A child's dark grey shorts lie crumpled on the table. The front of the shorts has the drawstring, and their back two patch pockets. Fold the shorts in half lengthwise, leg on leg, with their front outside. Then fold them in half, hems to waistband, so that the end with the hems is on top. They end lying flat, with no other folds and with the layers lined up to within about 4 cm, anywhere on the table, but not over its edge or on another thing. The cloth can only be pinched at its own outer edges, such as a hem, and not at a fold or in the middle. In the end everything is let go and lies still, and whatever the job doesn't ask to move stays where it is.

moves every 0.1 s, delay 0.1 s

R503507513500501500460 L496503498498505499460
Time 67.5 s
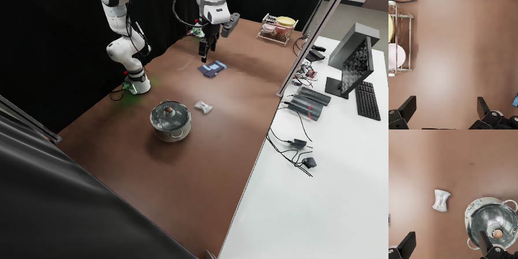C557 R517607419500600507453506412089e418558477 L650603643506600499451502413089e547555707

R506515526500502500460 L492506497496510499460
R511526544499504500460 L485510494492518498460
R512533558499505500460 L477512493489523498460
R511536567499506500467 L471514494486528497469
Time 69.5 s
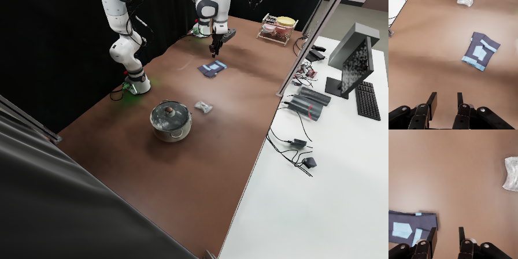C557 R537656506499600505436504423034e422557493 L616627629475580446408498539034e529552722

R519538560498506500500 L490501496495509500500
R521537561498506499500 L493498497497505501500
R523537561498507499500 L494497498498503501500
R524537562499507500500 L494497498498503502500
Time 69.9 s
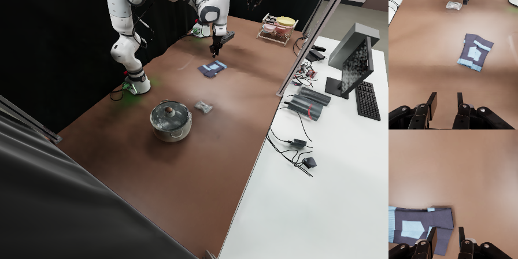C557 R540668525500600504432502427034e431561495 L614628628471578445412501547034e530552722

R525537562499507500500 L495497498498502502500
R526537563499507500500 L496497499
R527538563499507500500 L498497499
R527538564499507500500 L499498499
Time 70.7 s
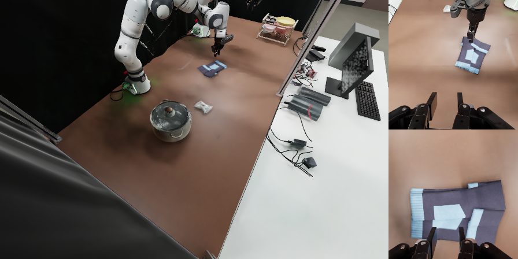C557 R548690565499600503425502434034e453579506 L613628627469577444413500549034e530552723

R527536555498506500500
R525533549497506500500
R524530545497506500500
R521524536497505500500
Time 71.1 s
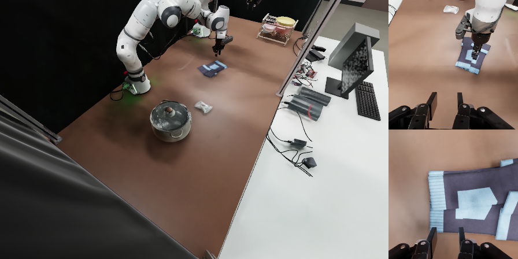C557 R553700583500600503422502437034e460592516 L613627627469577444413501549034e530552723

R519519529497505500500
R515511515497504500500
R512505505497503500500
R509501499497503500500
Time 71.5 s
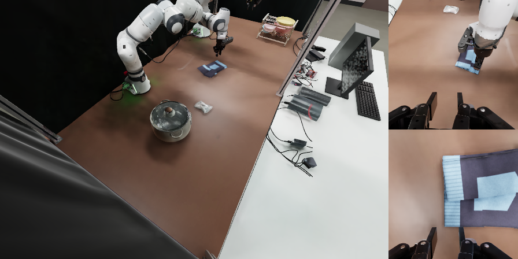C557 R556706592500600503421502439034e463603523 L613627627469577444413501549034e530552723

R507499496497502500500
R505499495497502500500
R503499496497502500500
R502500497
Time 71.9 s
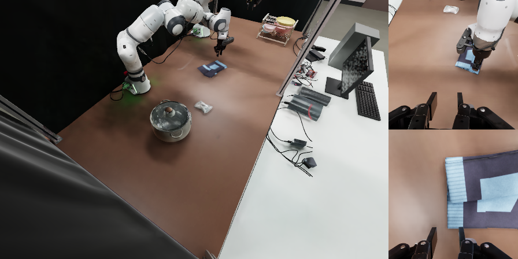C557 R557706592499600502420501440034e464605524 L613627627469577444413501549034e530552723

hold
hold
hold
hold
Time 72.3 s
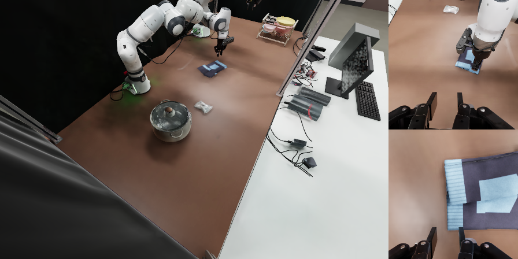C557 R558706592500600501419500441034e464606525 L613627627469577444413501549034e530552723

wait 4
R499511500
R498522500
R498530501
R499534502
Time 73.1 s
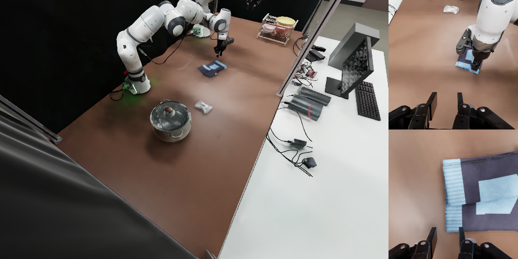C557 R557709591499600500419499441034e464607525 L613628627469577444413501549034e530552722

R501532503
R502527504
R503521504
R504516504
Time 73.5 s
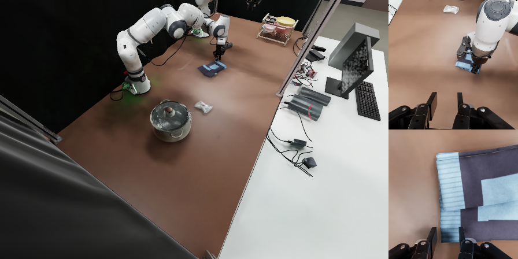C557 R556718591498600500419498441034e465611526 L613628627469577444413501549034e530552722

R504511504
R505507504
R505505504
R504505504
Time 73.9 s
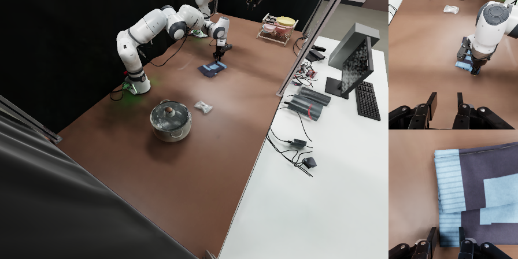C557 R556721591498600500419498441034e466613526 L613628627469577444413500549034e530552722

R504505504
R504505504
R504505504
R504505503
R503505503
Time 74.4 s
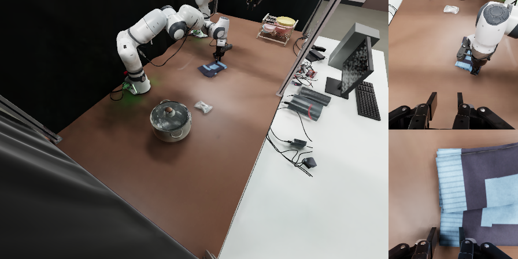C557 R556721591498600500419499441035e466613526 L613628627469577444413500549034e530552722

R502505503
R501505503
R500505502
R500505502
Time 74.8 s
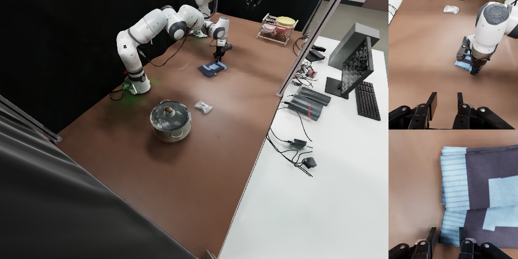C557 R557721591499600500419500441035e466613526 L613628627469577444413500549034e530552722

R499505502
R499505502
R499505502
R499505502
R499505501
R498505501
R498501501
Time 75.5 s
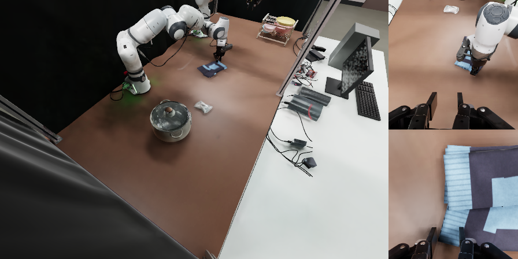C557 R558721592500600501419500441035e466613526 L613628627469577444413500549034e530552722

R497497501
R497497501500500501466
R497497501500500501466
R497498501500500501469
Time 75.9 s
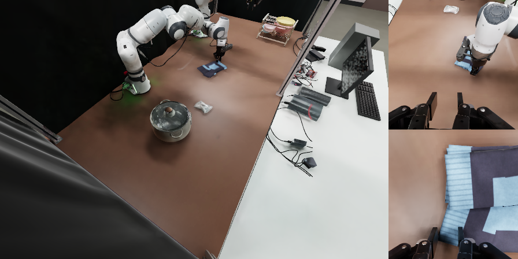C557 R558721592501600501419501441028e466613526 L613628627469577444413500549034e530552722

R495499500500500501477
R495499499500500501479
R495499498500500501479
R495499498500500501479
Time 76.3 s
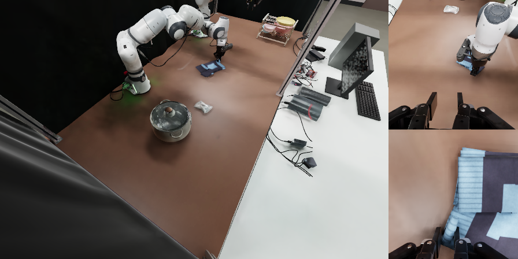C557 R558721592501600501419501441021e466613526 L613628627469577444413500549034e530552722

R495499498
R495499498
R495499498
R496499498
R496499498
R497499498
R498499498
hold
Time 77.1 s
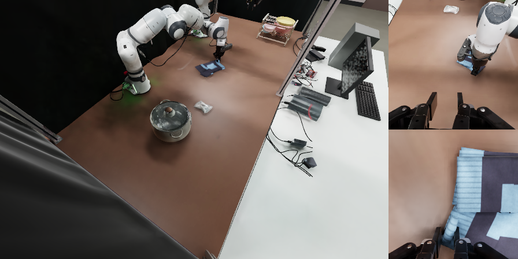C557 R557721592500600500420501441021e465612526 L613628627469577444413500549034e530552722

hold
R501499501
R501499502
R501499502
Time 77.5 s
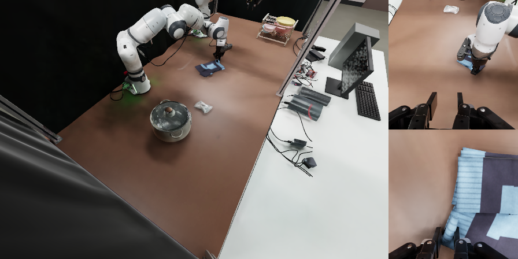C557 R557721591500600501419500441021e465612526 L613628627469577444413500549034e530552722

R501499502
R501499502
R501499502
R501499502
R501499501
R501486501
R501473501
R500454498500497500490
R497439493499495501490
R490430484498489501490
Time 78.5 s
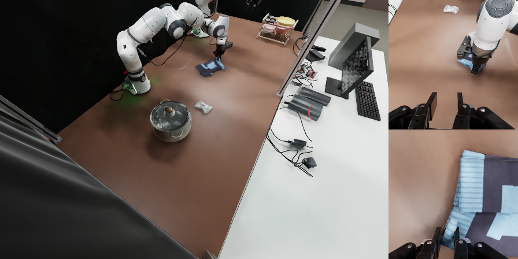C557 R558715593501600502419502441021e465609525 L613628627469577444413500549034e530552722

R485427476498483502490
R479428468498478502490
R476430463497475502490
R473432459497473502490
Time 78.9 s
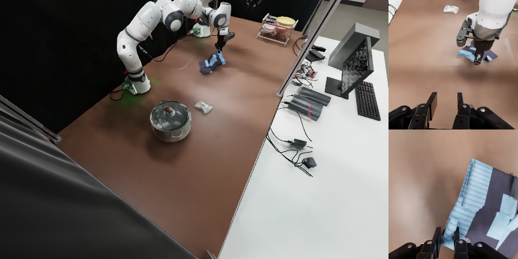C557 R557695589501600503428503430021e461597520 L613628627469577444413500549034e530552722

R472433458497472502490
R471433458497471501490
R471432457497470501490
R471432457497469501490
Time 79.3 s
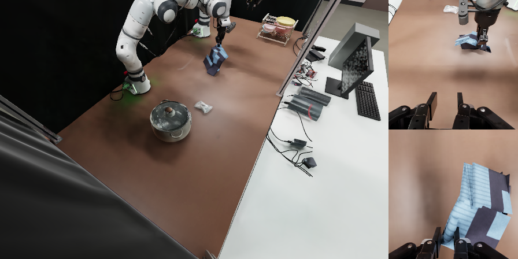C557 R552676579500600502449502414021e454582512 L613628627469577444413500549034e530552722

R471432456497469502490
R471433456497468503490
R472434455497468504490
R472436455497467505490 L488500491500500500521
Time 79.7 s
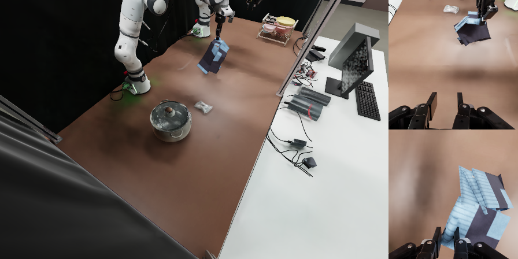C557 R544654566498600501480500402021e444571505 L613628627469577444413500549034e530552722

R473437454496466506490 L476501481500500500521
R473439454496465508490 L459501467500500500518
R474439454495464510490 L446501458499499499508
R476441456495464512490 L438501452498498499500
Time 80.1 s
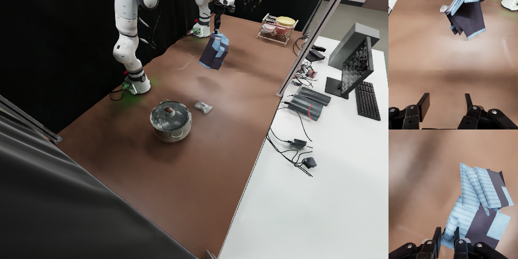C557 R537640554492600495509496401021e437565502 L607628622467578447414499551055e529552722

R479444457494464513490 L434500451497497499500
R482448458493465514490 L433500453497497499500
R485451456492465514490 L435501455496496500500
R487453455491466514490 L436501455496496500500
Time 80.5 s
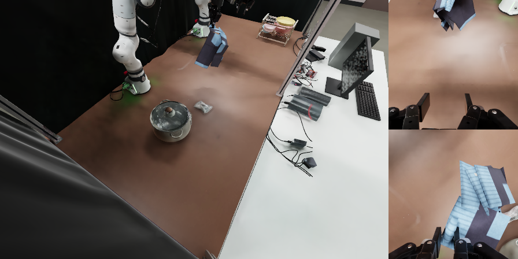C557 R529625541482597485544494410021e434563501 L588628606467579448415499552055e524552723

R489455456491466514490 L437502456497496500500
R490456456491466515490 L438502456497496500500
R490457457491467515490 L439501455497496500500
R493462464492472513490 L449501462497496500500
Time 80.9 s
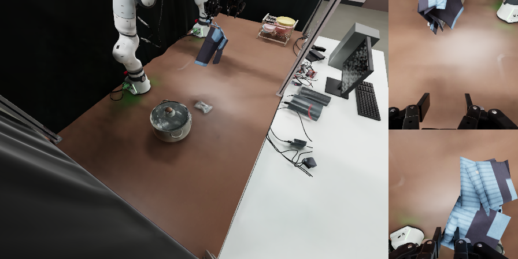C557 R522613528475592469572495431021e435564502 L569629591468578447415500552055e521552722

R495467470493477511490 L459502469497496501500
R500477480496485507490 L478502481498496501500
R503484488497491503490 L492502489498496501500
R505488492498495501490 L500501494498497501500
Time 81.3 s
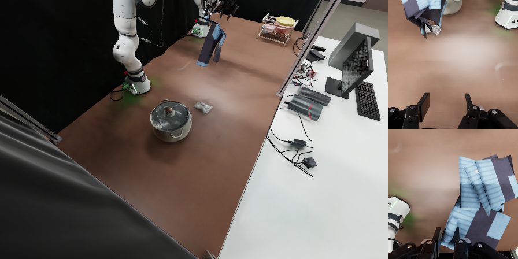C557 R519606521474587458585500448021e434564502 L556629583468579447414501552055e520552721

R506490493498497500490 L502500496497497501500
R505490493 L502500496497497501500
R505490493 L502499496497497501500
R505491496 L501500498498498501500
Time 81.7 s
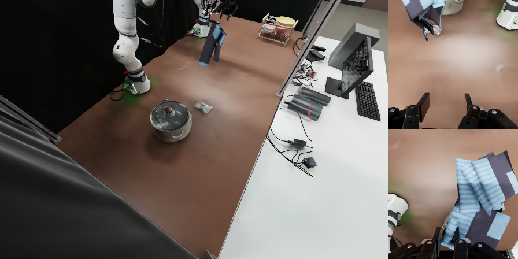C557 R520605520474586457587500450021e434564503 L556629582469578446414501550055e520552721

R504494498
R504498500 L499502501
R503501500 L500502502
R502502500 L500501502
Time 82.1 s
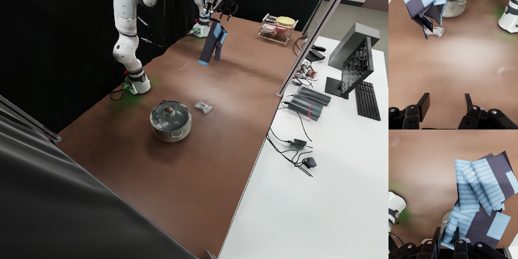C557 R521603519475586456587500451021e435564503 L556629581469577444413500549055e521552721

hold
hold
hold
R498499500
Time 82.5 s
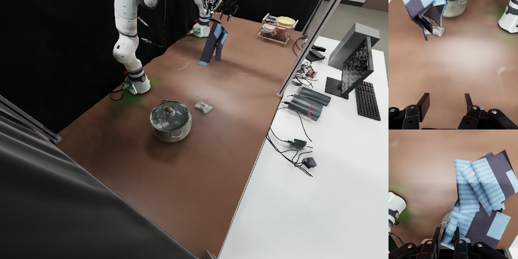C557 R521604519475586456587500451021e436565503 L556629581469577444413500549055e521552721

hold
hold
hold
hold
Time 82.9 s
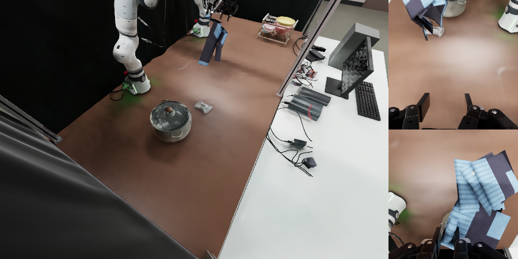C557 R521604519475586456587500451021e436565503 L556629581469577444413500549055e521552721

hold
hold
hold
hold
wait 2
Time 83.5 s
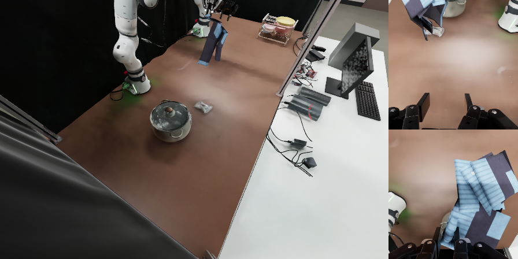C557 R521603519475586456587500451021e436565503 L556629582469577444413501549055e521552721

hold
hold
hold
hold
hold
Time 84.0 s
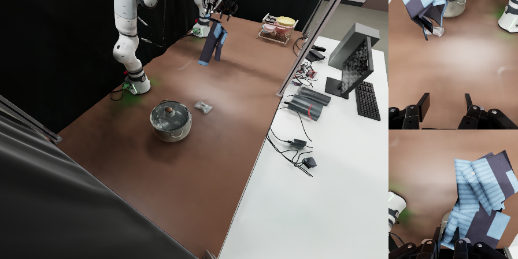C557 R521603519475586455587500451021e436564503 L556629582469577444413501549055e521552721

hold
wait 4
R507501497503500499490
R513502493505499498490
R524508486509498496490
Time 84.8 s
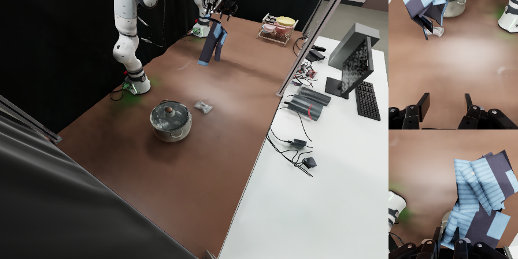C557 R521603519475586456587500450021e436564503 L556629582469577444413501549055e521552721

R532515480512497495490
R540525473515496494490
R545534469516495494490
R548542467517494493490
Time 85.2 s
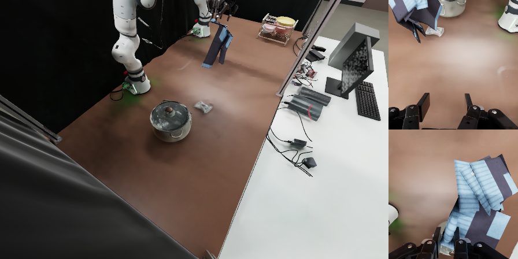C557 R531608512481592465588500452021e436564498 L556629582469577444413501549055e521552721

R550547466518494492490
R550551468518493492490
R549553469518493492490
R546553475517493493490
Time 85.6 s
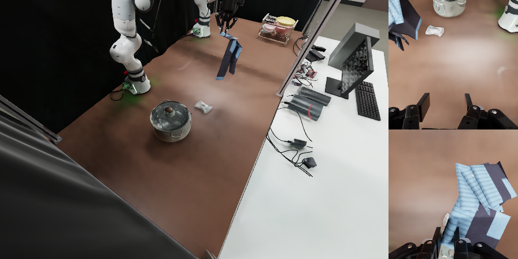C557 R547622500490598481589500455021e436564491 L556629582469577444413501549055e521552721

R543552480516494493490
R536547487513495495490
R530541493511495496490
R514534507508496497490
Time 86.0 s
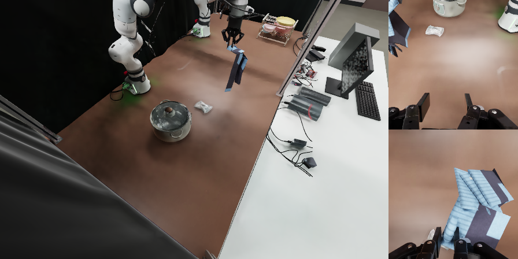C557 R558637491497600494591500458021e439567485 L556629582469577444413501549055e521552721

R500529519506496498490
R487528529503497499490
R478527534502497499490
R473528535
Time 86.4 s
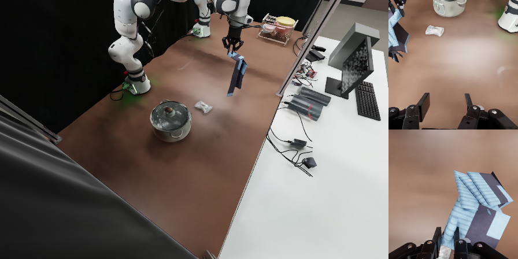C557 R558649494498600499592501461021e439567484 L556629582469577444413501549055e521552721

R471528533
R473529529
R476530525
R481528522
